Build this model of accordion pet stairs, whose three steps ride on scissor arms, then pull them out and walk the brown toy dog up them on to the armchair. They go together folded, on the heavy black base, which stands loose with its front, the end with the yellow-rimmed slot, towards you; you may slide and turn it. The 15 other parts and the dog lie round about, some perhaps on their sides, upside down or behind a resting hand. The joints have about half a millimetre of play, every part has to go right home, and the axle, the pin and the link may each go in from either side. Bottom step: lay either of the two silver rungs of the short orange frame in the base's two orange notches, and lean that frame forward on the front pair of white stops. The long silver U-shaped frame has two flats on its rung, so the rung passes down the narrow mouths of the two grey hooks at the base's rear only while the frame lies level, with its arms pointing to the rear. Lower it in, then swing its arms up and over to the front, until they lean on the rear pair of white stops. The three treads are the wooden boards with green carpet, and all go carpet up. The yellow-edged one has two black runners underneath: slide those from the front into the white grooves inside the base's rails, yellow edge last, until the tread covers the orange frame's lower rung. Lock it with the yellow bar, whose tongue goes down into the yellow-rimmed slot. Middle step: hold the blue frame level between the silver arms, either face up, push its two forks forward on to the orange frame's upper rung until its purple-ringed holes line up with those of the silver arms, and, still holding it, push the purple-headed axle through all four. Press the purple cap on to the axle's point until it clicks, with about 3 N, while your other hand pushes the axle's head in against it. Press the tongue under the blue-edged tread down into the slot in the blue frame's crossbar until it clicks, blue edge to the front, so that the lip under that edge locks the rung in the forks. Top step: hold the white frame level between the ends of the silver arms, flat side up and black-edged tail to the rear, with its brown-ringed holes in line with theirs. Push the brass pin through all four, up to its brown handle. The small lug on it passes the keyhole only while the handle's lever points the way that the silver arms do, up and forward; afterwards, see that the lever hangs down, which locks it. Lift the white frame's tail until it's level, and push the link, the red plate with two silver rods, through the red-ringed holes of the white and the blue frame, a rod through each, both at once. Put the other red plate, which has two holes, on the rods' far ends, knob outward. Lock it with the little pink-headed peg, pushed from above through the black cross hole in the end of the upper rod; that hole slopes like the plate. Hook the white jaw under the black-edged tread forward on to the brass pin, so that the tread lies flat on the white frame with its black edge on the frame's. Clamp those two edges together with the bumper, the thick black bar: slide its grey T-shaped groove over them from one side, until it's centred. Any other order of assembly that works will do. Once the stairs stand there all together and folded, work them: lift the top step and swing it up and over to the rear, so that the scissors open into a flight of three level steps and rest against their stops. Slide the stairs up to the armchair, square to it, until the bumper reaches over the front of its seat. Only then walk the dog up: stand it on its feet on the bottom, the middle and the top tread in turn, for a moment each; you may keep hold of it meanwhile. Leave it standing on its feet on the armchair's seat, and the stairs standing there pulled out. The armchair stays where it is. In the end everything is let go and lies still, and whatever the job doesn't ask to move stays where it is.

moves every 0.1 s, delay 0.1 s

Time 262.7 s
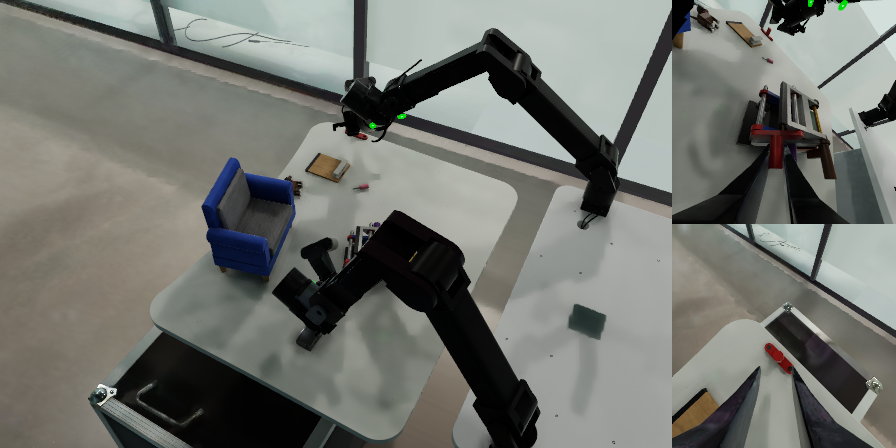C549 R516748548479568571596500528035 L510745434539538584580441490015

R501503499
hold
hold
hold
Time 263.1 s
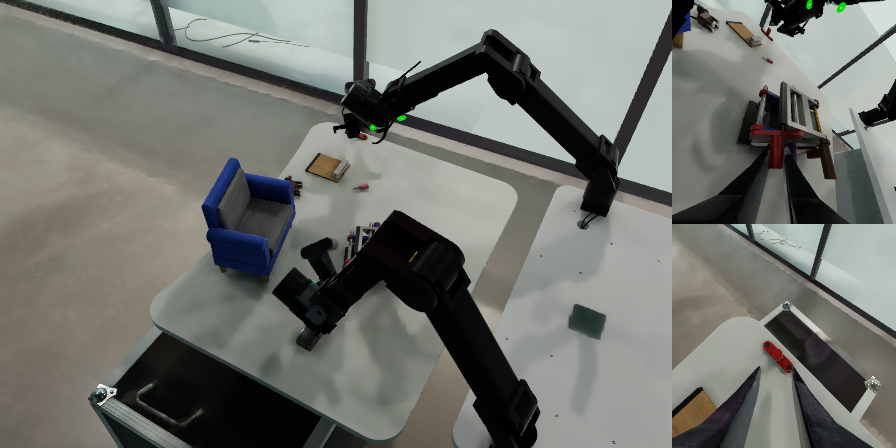C549 R516749547480568570596499529035 L510745434539538584580441490015

hold
R499506505
R497510509
R497511510
R497508510499499501500
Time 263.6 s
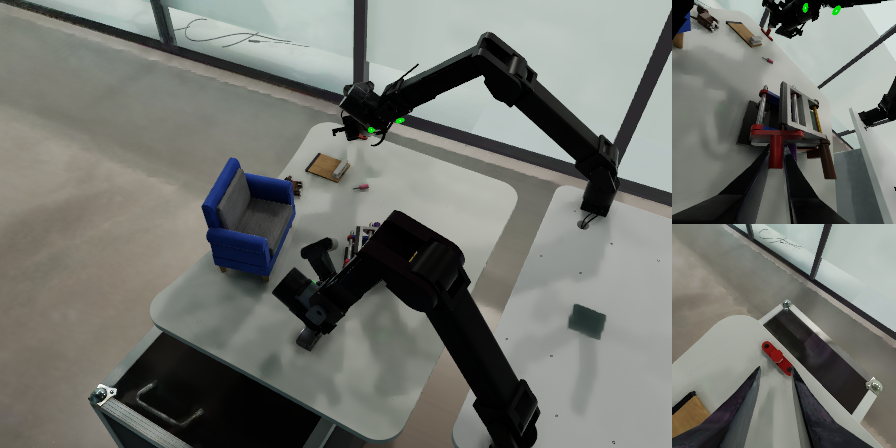C549 R516752549481568570596498529035 L510745434539538584580441490015

R496503506
R495503504
R495504505
R496505504
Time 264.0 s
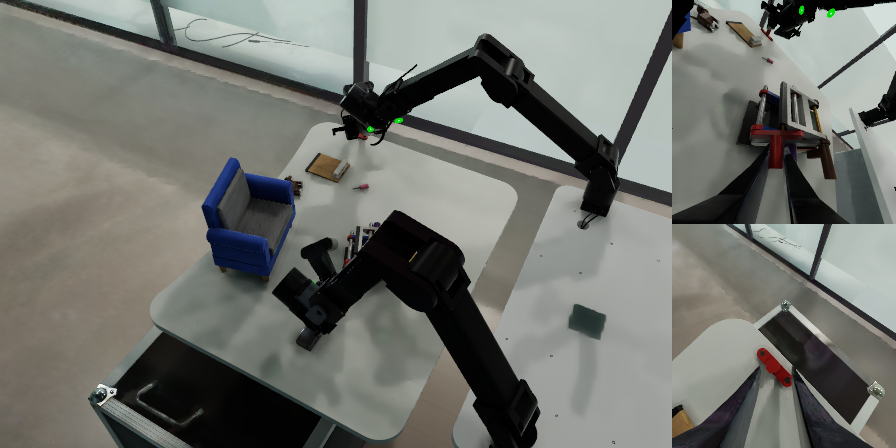C549 R516754552481568570596497529035 L510745434539538584580441490015

R496504504
R496504505
R495504505
R496502503
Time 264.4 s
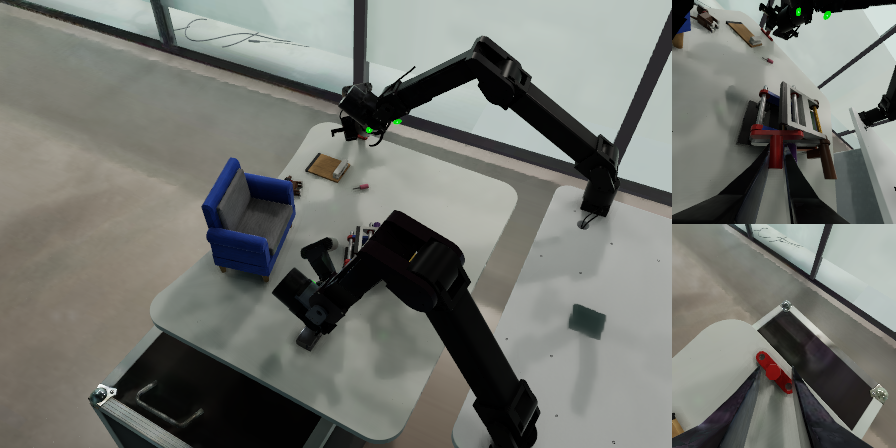C549 R515756553481568570596497529035 L510745434539538584580441490015

R497500501
R497499500
R497499500
R497499500499500501465
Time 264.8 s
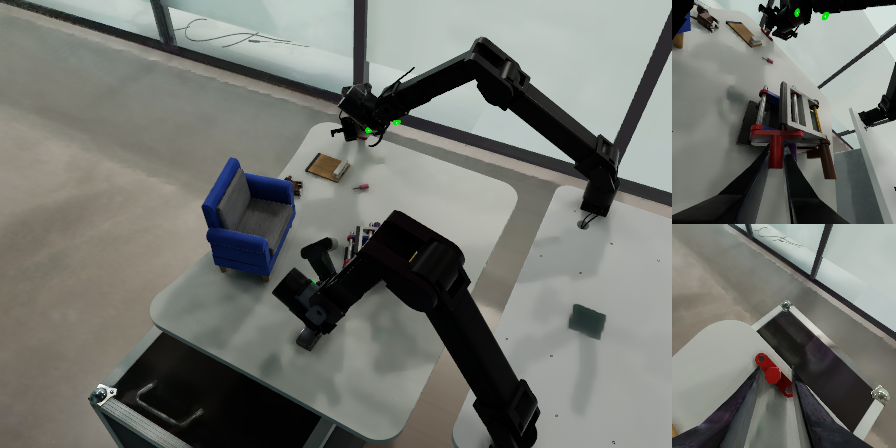C549 R515757554481568570596497529035 L510745434539538584580441490015

R497499500499500501465
R500501500499500501481
R501502499499500500487
R501502499499500500487
